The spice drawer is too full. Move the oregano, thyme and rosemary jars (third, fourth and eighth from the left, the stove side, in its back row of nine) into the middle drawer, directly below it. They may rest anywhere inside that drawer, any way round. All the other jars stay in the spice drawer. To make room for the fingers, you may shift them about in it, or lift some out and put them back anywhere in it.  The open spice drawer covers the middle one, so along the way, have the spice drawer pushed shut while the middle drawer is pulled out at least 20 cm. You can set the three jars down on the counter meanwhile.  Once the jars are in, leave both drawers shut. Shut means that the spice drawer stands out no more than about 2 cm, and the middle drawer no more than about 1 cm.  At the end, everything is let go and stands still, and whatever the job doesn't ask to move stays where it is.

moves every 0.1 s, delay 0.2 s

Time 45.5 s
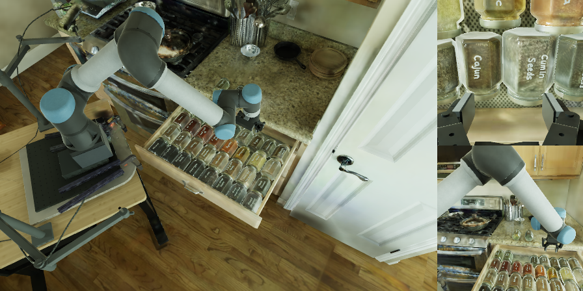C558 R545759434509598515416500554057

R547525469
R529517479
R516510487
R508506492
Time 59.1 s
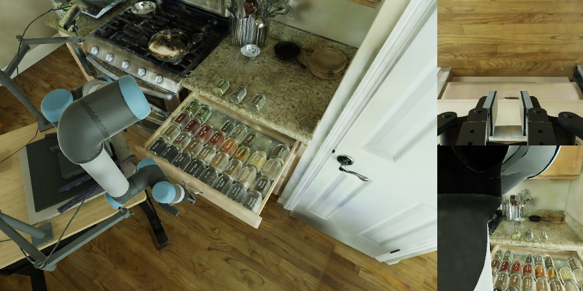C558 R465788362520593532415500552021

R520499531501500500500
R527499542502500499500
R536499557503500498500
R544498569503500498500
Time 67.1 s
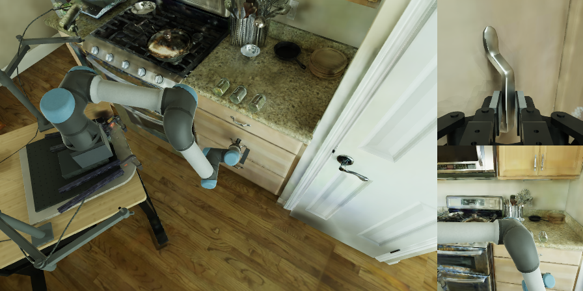C558 R526836462514569571462570439012

R471498453
R464498443
R458498434
R455498429
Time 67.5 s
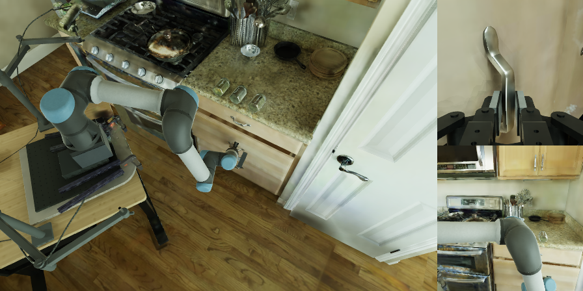C558 R521836453514569571462570439012

R453498425
R452498424
R453498426
R455498429
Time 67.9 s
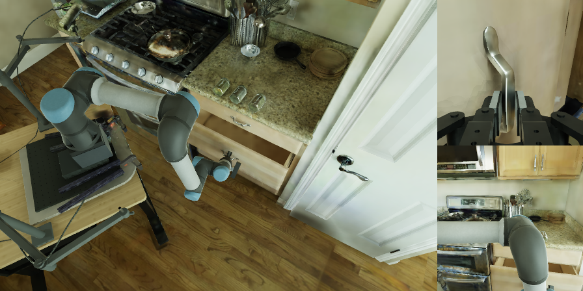C558 R510836436514569571462570439012

R459498436
R463498442
R469498451
R473498458
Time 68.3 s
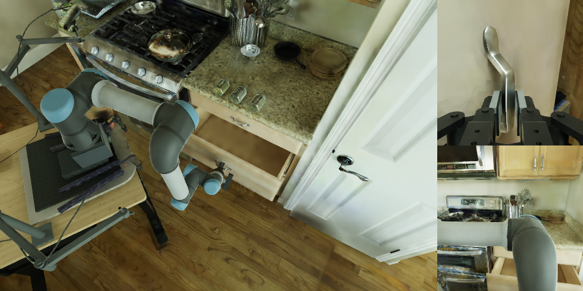C558 R501836422514569571462570439012

R480498469
R486498477
R491498486
R494498491
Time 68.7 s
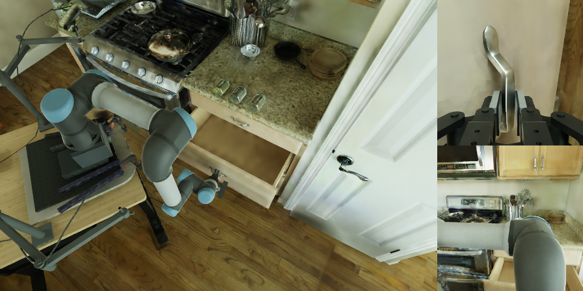C558 R495836412514569571462570439012

R497497494500500501514
R498497496500500501509
R498497497500500501509
R499497498500500501509
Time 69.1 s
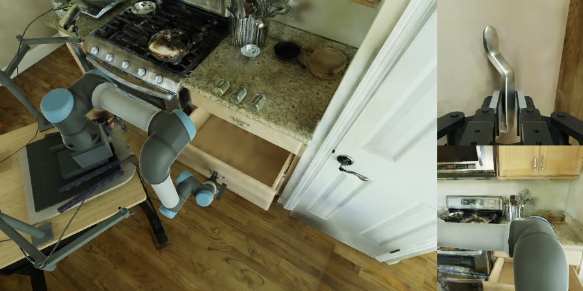C558 R493836409514569571462570439012

R499497497
R500497497
R501498497
R501499498
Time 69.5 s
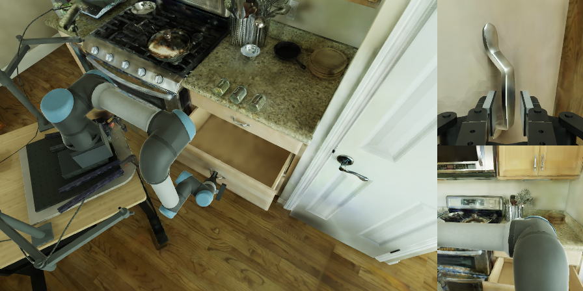C558 R493835409513569571462570439021

hold
hold
hold
hold
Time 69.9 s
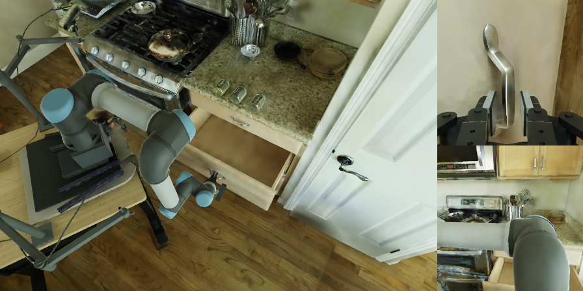C558 R493835408513569571462569439021

R500498498
R499496496
R498485487
R496474479499501500500
R495454476498507503500
R495437476496513506500
R496419482494521510500
R498406488492528514500
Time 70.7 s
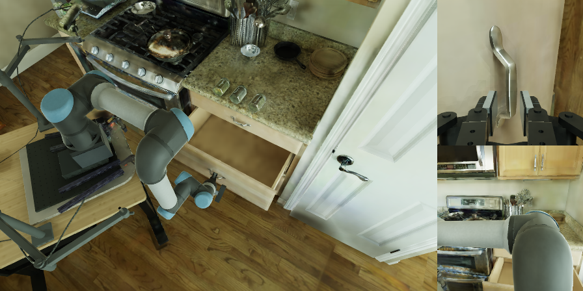C558 R492829404514570570460569439021

R498399499490532516540
R499397509490535517540
R499401529489537518540
R498406545489538518540
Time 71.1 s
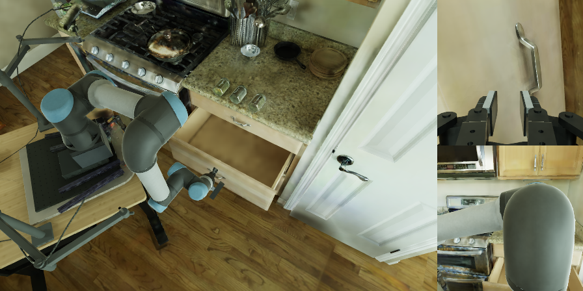C558 R492805401521577560439558447022

R498412561489539518540
R498415571489539518536
R497418577489539518524
R497419580489539518523
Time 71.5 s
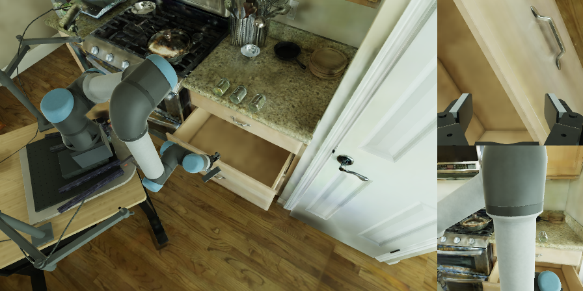C558 R492785409524585547419544462061

R496420581489539518510
R496420582489539518500
R496420582489539518500
R495420583489539518500
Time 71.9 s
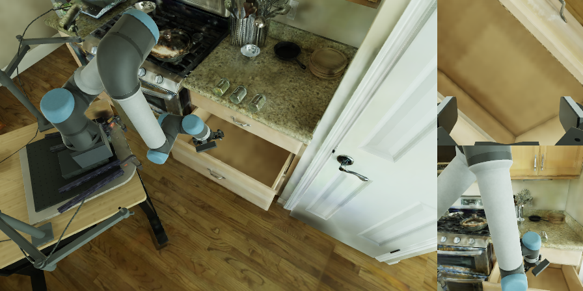C558 R492763430522593528404526491085

R497420583488538518500
R498421584488538518500
R504432588490533516500
R510442592491529514500
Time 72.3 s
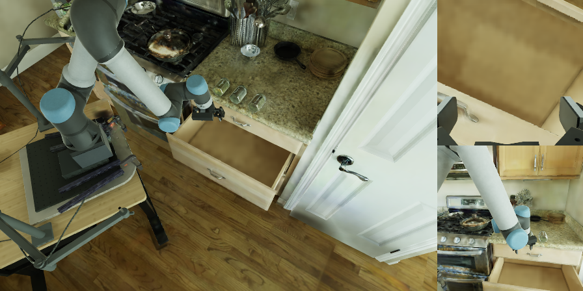C558 R491747447515598515402512518085

R519456598493523510500
R526468602494518508500
R529478600495514506500
R530485597496512506500
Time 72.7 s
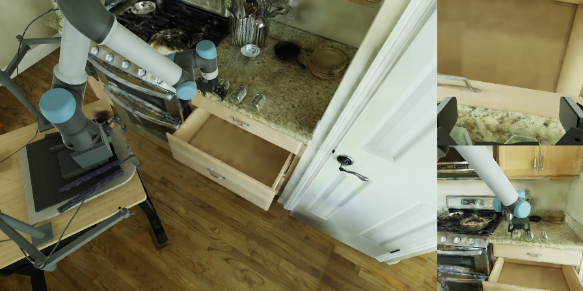C558 R494733468506600505409503541085

R524491578497508505500
R517495559498506504500
R510499538499504502500
R505501523
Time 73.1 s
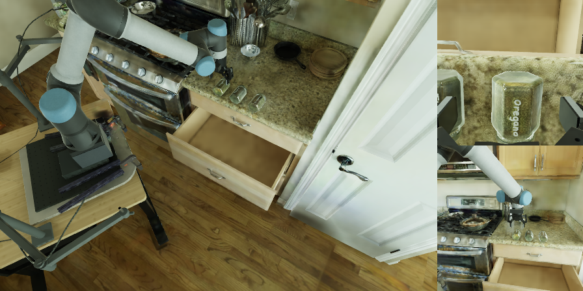C558 R502727492501600501414500551085

R502502513
R500503507
R499503504
R499504503
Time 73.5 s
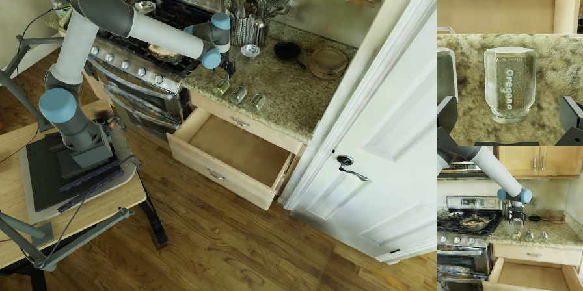C558 R503727497500600501415500553085

R499503502
R499503502
R499502501
hold
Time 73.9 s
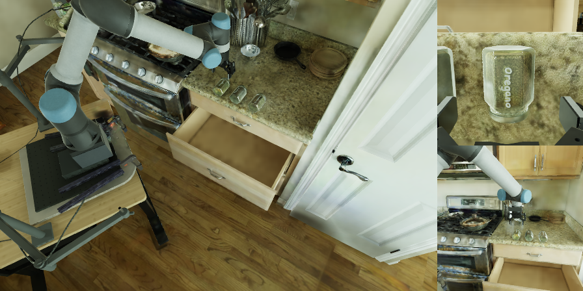C558 R503727497500600501415500553085

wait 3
R500507499
R501516498
R501530498
R500543497
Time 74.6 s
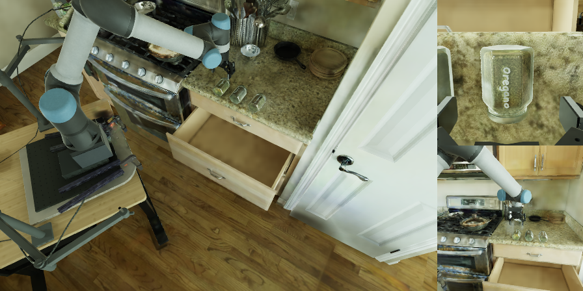C558 R503728498500600500415500553085

R500549497
R500552497
R500547497
R500542497
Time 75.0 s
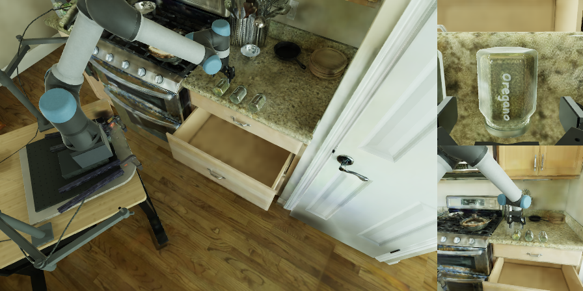C558 R503736498500600501415500553085

R500530497
R500520497
R500511497500500501460
R500505497500500501460
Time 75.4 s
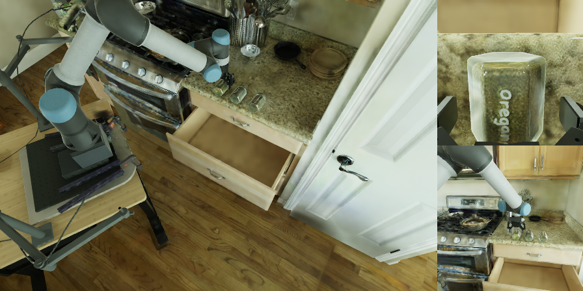C558 R503747498500600501415500553085

R500502498500500501460
hold
R500498499500500500460
R500498500500500500460
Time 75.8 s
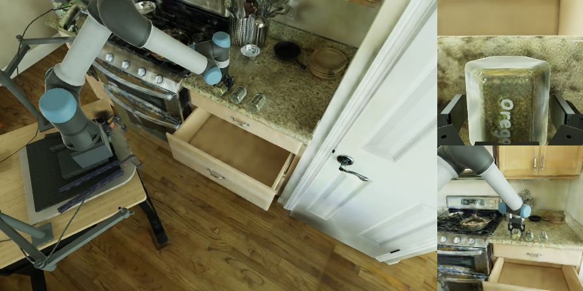C558 R503749497500600500415500553066

R500498500500501500460
R500498500500501500460
hold
hold
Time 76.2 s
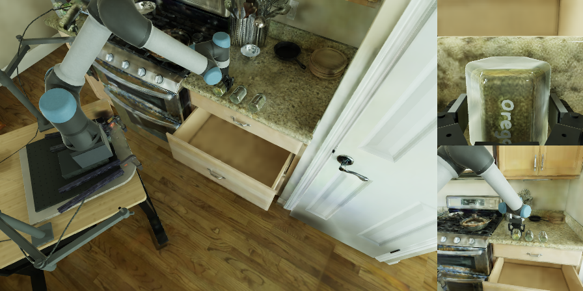C558 R503749497500600500415499553062

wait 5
R499495499
R499491498
R495479493
R492466488
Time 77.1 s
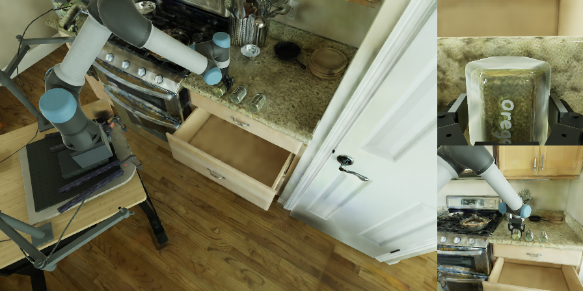C558 R503749497499600500415499553062

R482461473
R473460459
R460467441
R450475427500499499490
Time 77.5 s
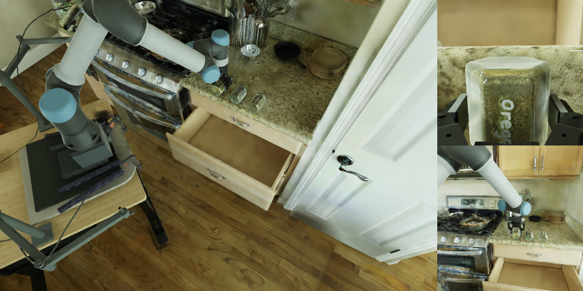C558 R500742492499600500416499554062

R447491424
R447504426501499500490
R458532445502499502490
R468556463503499504490
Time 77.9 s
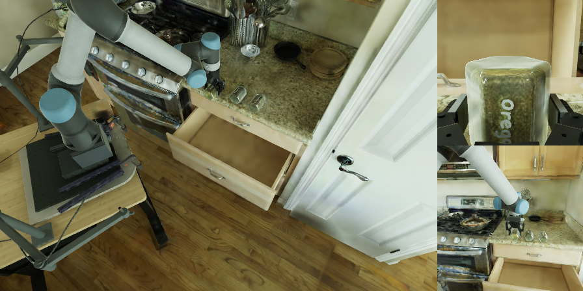C558 R488738475499600500415499553062

R479579482505499506490
R487595494506500508490
R492606502507500510490
R495611506507500511490
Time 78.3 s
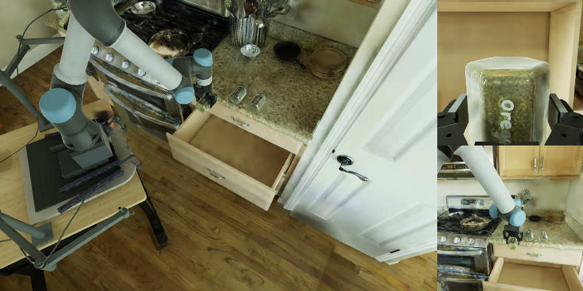C558 R481750467495600502415495553062

R497614509507500511490
R499615510507500511490
R500616510507500509490
R501616510506500508490
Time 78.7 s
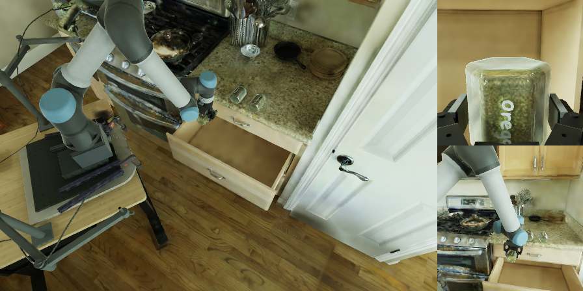C558 R479780468485598509417483552062

R502616509505500505490
R503616508503500503490
R504615507
R504614506
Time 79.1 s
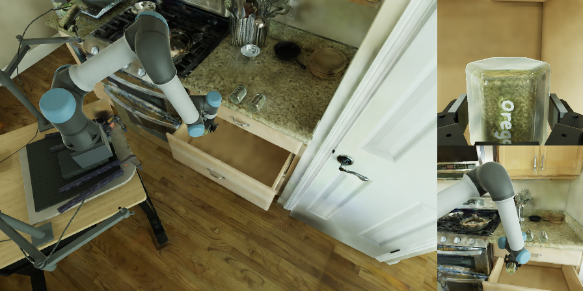C558 R479808470478597513418475551062

R504606506
R503598506
R503582506
R502569505
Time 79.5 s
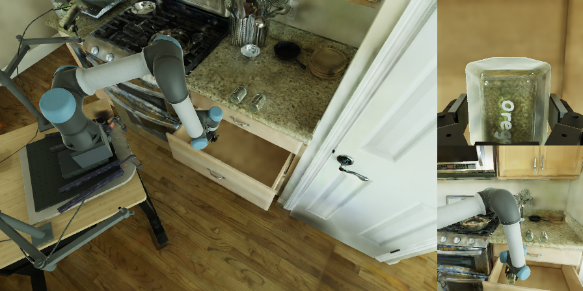C558 R480834471478597514418474551062

R502553504
R502541504
R501528503
R501518503
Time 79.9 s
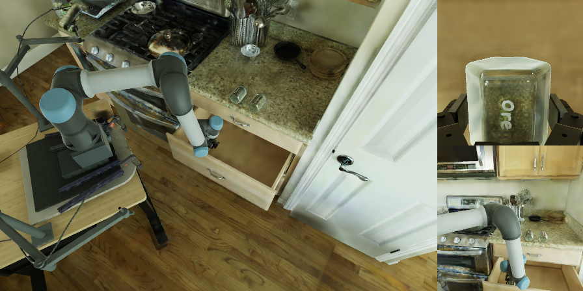C558 R480851471478597514418474551062

R501510503
R502505503
R502502503500499500523
R502500503500499500523
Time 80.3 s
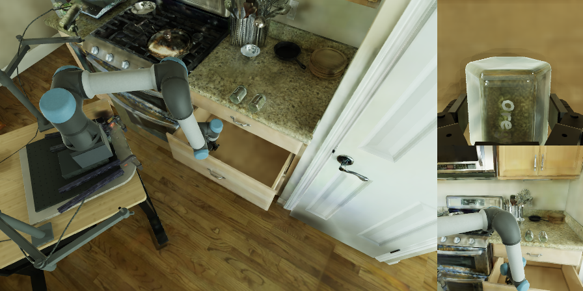C558 R480855471478597514418474551062

R502499503500499500523
R501499502500499500523
R500499501500500500517
hold
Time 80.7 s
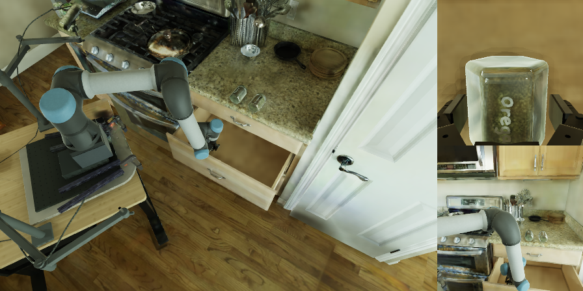C558 R480855472478597514418474551075

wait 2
R500495499
R500491499
R500474498
R501458497
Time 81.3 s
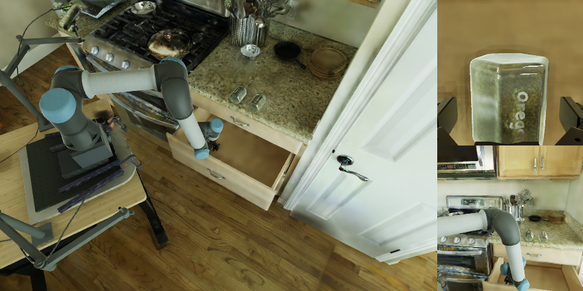C558 R480855472477596514418474551085

R504438494
R507422492
R512409488
R515400485
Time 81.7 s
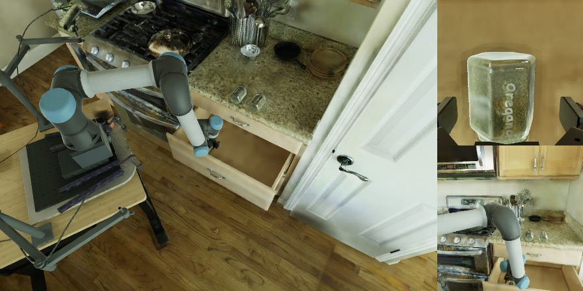C558 R480846472477596514418474551085

R518394482
R520391481
R521390481499500497500
R522389482498500496500
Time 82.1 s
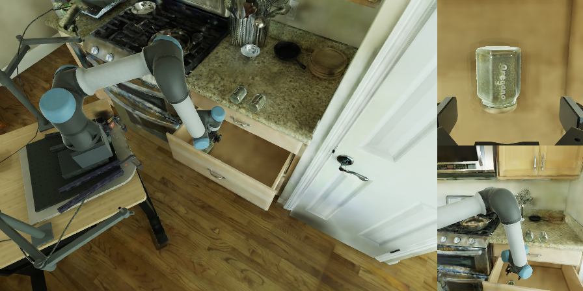C558 R483821469477596514418474551085

R523389483496500494500
R523389484495500492500
R524389484494500491500
R524389485494500490500
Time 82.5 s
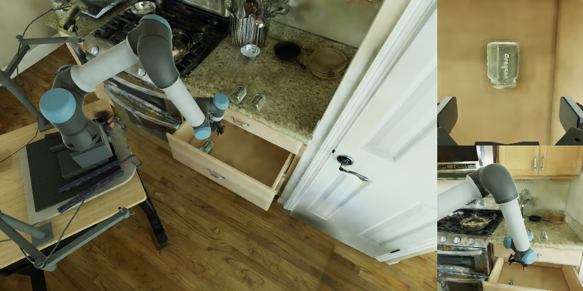C558 R489794465481597512417478551085

R524389485494500490500
R523388485494500489500
R524390487494501490500
R525391488494501490500
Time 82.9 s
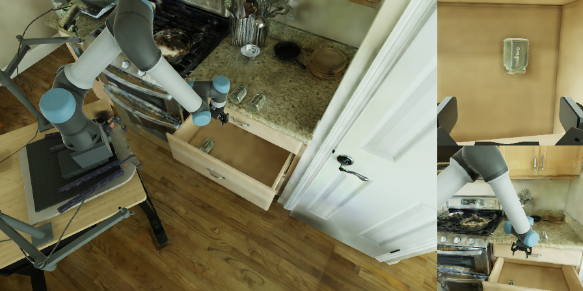C558 R495768462489599507415487552085

R532403502494501491500
R539415515495500493500
R550433536497500495500
R560448553498500496500
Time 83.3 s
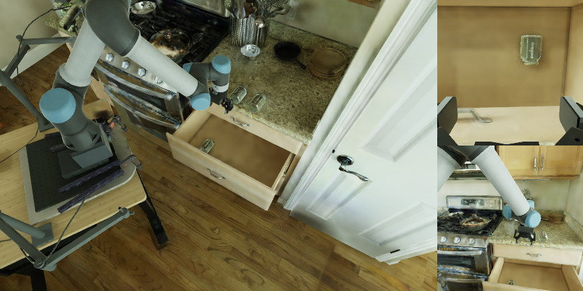C558 R500746460496600503415495552085

R563460562
R563469566
R550479554
R538486542
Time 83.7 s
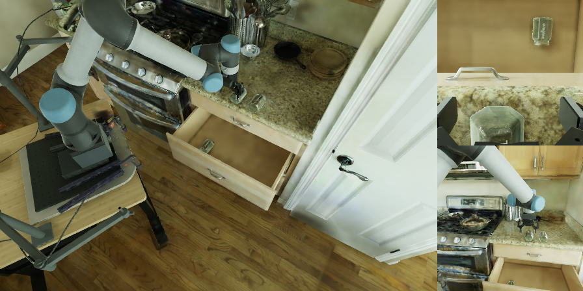C558 R516731473500600500415499552085

R524492526
R514496515
R507499507
R503500503
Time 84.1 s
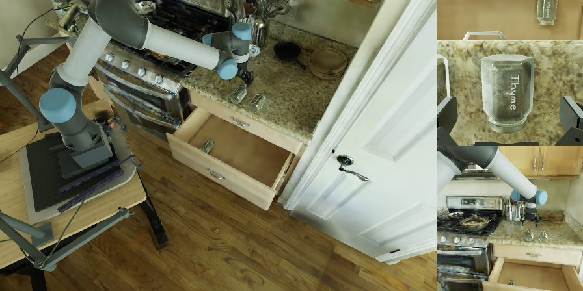C558 R524728482500600500415500552085

hold
hold
hold
hold
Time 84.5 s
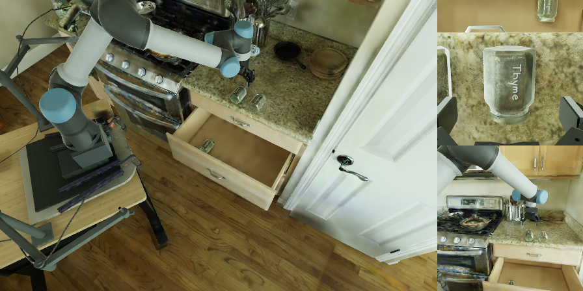C558 R525728484500600500415500553085

hold
R499509499
R499517499
R499531499500501500500
R499543499
R499549499
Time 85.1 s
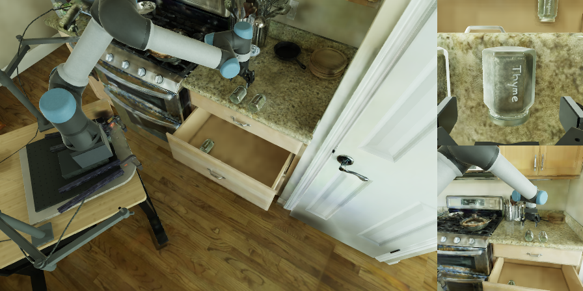C558 R525730484500600500415500553085

R500552499
R500547499
R500542499
R499530499
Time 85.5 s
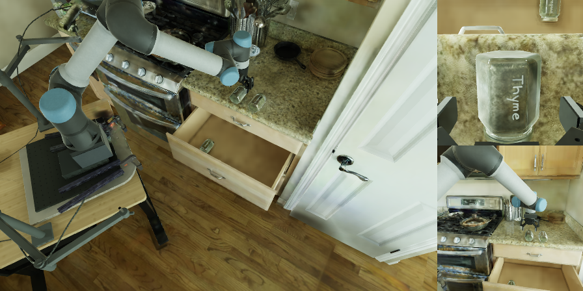C558 R525740484500600500415500553085

R499520499
R499511499500501501460
R500505499500501501460
R500502499500501500460
